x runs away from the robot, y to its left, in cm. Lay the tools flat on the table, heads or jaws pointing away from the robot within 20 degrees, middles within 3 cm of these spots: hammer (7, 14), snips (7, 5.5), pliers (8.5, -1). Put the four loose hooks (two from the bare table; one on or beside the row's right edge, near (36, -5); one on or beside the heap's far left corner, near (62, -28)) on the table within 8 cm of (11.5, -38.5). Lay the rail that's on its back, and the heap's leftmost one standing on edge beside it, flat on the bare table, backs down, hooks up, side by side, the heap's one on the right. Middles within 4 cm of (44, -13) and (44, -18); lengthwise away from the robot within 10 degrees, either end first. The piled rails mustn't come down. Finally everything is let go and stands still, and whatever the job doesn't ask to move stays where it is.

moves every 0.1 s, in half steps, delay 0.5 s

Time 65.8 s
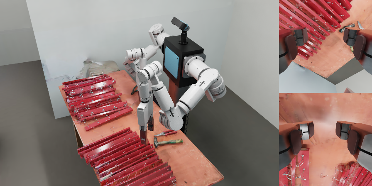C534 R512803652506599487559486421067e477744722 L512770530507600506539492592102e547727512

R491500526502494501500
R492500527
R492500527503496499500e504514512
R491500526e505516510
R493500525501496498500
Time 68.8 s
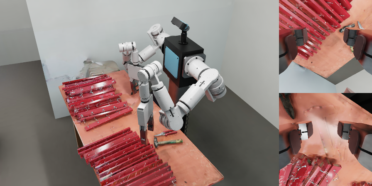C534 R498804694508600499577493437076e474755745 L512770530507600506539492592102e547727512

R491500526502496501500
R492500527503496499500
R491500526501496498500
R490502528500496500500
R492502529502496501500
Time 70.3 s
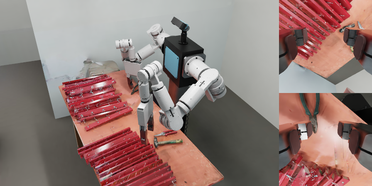C534 R492804715509600504584495446077e471755762 L512770530507600506539492592102e547727512

R495500515500498500500e494490521
R495500513e493488521
R495500513502498501500
R496500511
R497500509
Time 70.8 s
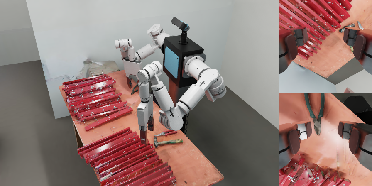C534 R490804719508600505586495448080e471754766 L512770530507600506539492592102e547727512

R497500508500498500500
R497500508
R497500508
R498500506
R499500504502498501500
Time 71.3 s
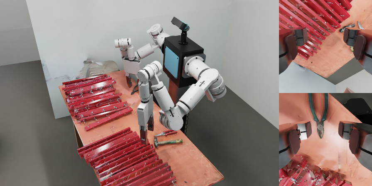C534 R489804722508599506586496450081e470753769 L512770530507600506539492592102e547727512

R498500506e495490509
R498500506e495490513
R497500508
R499500504
R499500504
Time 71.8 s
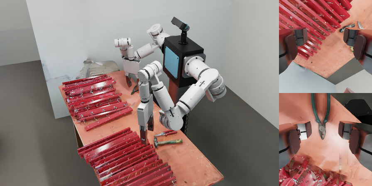C534 R489804724508599506587496451081e470753771 L512770530507600506539492592102e547727512

R498500506
R498500506500498500500
R499500504
R499500504
R499500504
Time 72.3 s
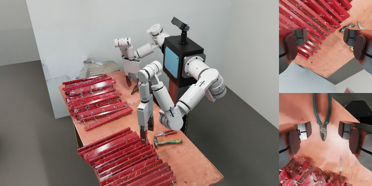C534 R489804725508599507587497451081e469752773 L512770530507600506539492592102e547727512

hold
hold
hold
hold
R502510507
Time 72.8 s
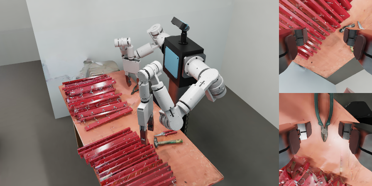C534 R488804727508599508588497452081e469752774 L512770530507600506539492592102e547727512

R504520512
R507524515499498502500
R509524516
R508524518
R507522515
R505524510
R504526508e511498536
R504526506e508494537
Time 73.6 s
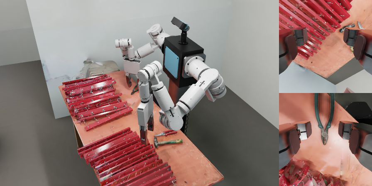C534 R489808729507600507588497453081e472754778 L512770530507600506539492592102e547727512

R501524509
R501514504
R501508503499500502492
R500508500499500502492
R503506499498500499494e500494513
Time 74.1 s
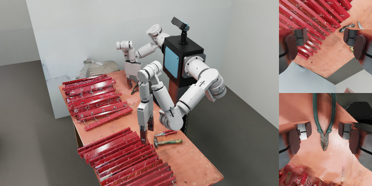C534 R490814731507600506588497453081e475756785 L512770530507600506539492592102e547727512

R500500500500500500492
R500500500500500500500
R501492498
R500492500
hold
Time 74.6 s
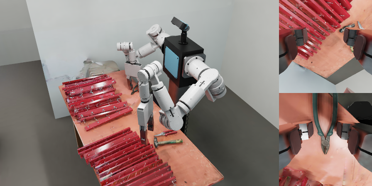C534 R490817732506600506588497453066e476756788 L512770530507600506539492592102e547727512

hold
hold
hold
R500502500502500501500
R500504500504498499500
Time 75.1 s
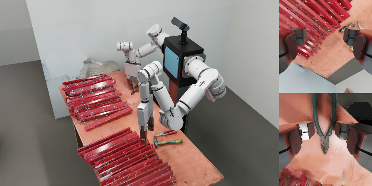C534 R491817732507600506588497453063e476755789 L512770530507600506539492592102e547727512

hold
R498502499
R493502495499500502500
R488502491e491482512
R486502493497500501500e490480516
R489500500
R492500497497500501500
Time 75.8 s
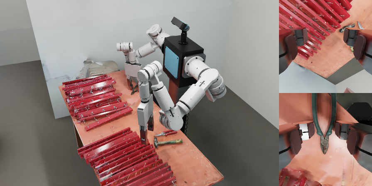C534 R491817732507599507588497454063e475755788 L512770530507600506539492592102e547727512

R491500495
R491502495497500501500
R491502495
R492502497497500501500e495486513
R492500497e496486516
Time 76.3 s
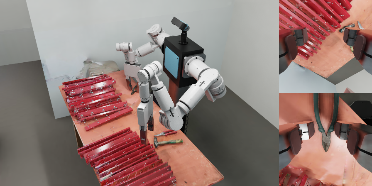C534 R488817730506600506589498454063e474753789 L512770530507600506539492592102e547727512

R493500502499500502500
R494502498
R494502498499500502500
R496500499
R496500499497500501500
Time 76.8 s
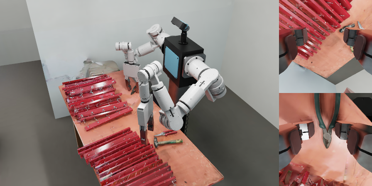C534 R486817728505600503589497454064e474752791 L512770530507600506539492592102e547727512

R496502499e499490515
R496502499e498488512
R494500500
R496500499499500502500
R496502499
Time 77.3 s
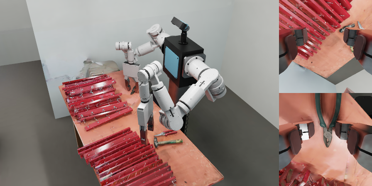C534 R485817728504600502589498454064e474751793 L512770530507600506539492592102e547727512

R496502499497500501500
R496502499
R496502501
R496500499
hold
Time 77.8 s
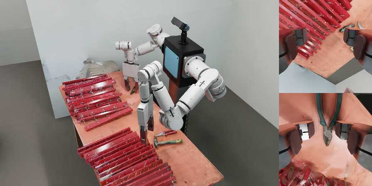C534 R484817727503600500589498454064e474749795 L512770530507600506539492592102e547727512

Re499494508
Re500494511
hold
hold
hold
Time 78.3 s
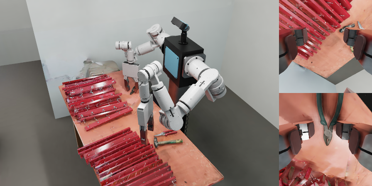C534 R483817727502600499589497454064e474749796 L512770530507600506539492592102e547727512

R508496503500504500512
R518492504503508499512
R519494511505504498507
R518496515508500496500e499510480
R514498516506500496500
R511500517506500496500
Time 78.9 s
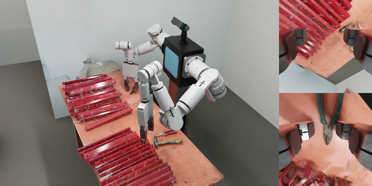C534 R483817727502600499589498454067e474749796 L512770530507600506539492592102e547727512

R509500522505500498500
R508500518505500498500
R497502509500500500495
R487502508497502503495
R490502509
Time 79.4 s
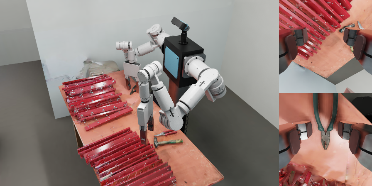C534 R487816730505600504587498451077e473750792 L512770530507600506539492592102e547727512

R492500505497502501500
R487500506
R487502506497502501500
R490502505
R491500507497502501500
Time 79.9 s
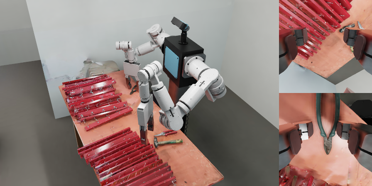C534 R487816734505600506587498450071e474750795 L512770530507600506539492592102e547727512

R490500505e503486527
R490500505497502501500e502484524
R491500507
R494502504
R495502502
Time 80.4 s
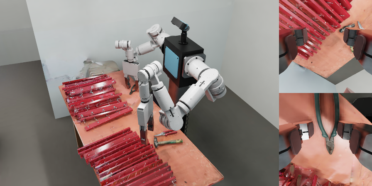C534 R484817735504600504586498449071e476750799 L512770530507600506539492592102e547727512

R494500504497502501500
R495500502e503492516
R497500503e500490511
R497500503
R495500502
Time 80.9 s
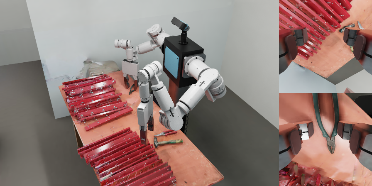C534 R482817736504600502586498449071e477748803 L512770530507600506539492592102e547727512

R495500502
R495500502497500501500
R497500501
R497500503
R496500501
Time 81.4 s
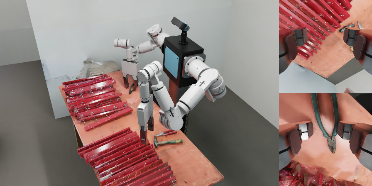C534 R481817737503600500585498448071e478747806 L512770530507600506539492592102e547727512

R495500502499502502500
R497500503
Re504494512
Re500490511
Re500488513
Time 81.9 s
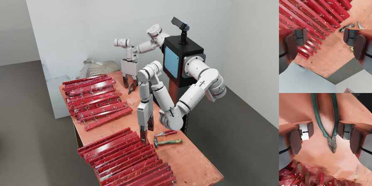C534 R479817737503600499585497448071e479748807 L512770530507600506539492592102e547727512

Re500488513
Re500490513
Re500490513
Re500490513
Re500490513
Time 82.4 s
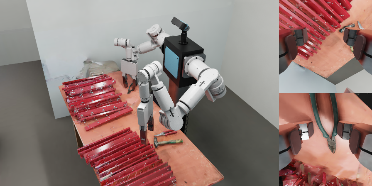C534 R478817738502600499584498446071e480749807 L512770530507600506539492592102e547727512

Re500490513
R501502498500498500500
R502502494501496498500
R503502492
R503502492500496500500e490484498
R502502494502494501500e489482502
R501500498
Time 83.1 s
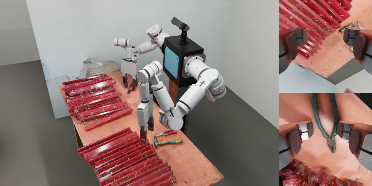C534 R478817738502600499585498447072e480749807 L512770530507600506539492592102e547727512

R499500496501496498500
R501502496
R502502494502498501500
hold
R501502496501494498500e493488502
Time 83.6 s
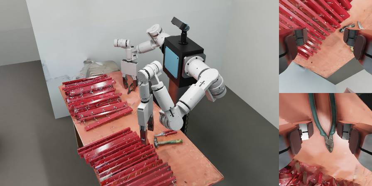C534 R479817736502600500587498450071e478747806 L512770530507600506539492592102e547727512

R501504498501492498500e492486504
R500504500502492501500
R501504498502492501500
R501504498
R501504498
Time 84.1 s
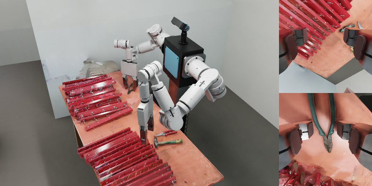C534 R480817735503600501588498453071e477747804 L512770530507600506539492592102e547727512

R500504500500498500500
Re497486509
hold
R500500500500500500500
hold
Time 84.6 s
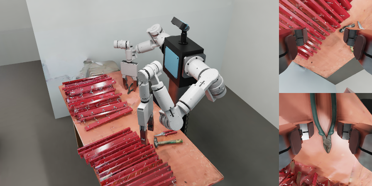C534 R480818735503600502590498457070e475745804 L512770530507600506539492592102e547727512

hold
hold
hold
hold
hold
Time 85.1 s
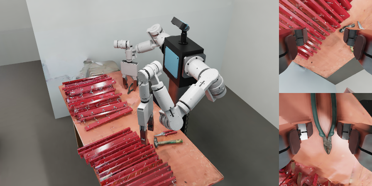C534 R480817736503600503590499457071e475745804 L512770530507600506539492592102e547727512

R500502500501498498500
R500502500501496498500
hold
R499502502
R501504498500498500494
R502504501501498498494
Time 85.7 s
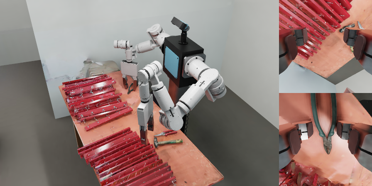C534 R480817736503600503590499457071e475745804 L512770530507600506539492592102e547727512

hold
hold
hold
hold
hold
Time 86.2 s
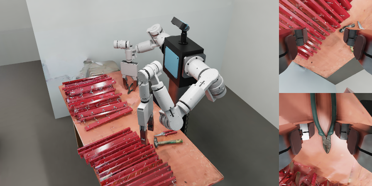C534 R480818735503600503591498458064e475744804 L512770530507600506539492592102e547727512

R500502500
hold
R500498500500500500460
R501496498500500500460
R498494499500500500462
R500490500500500500480
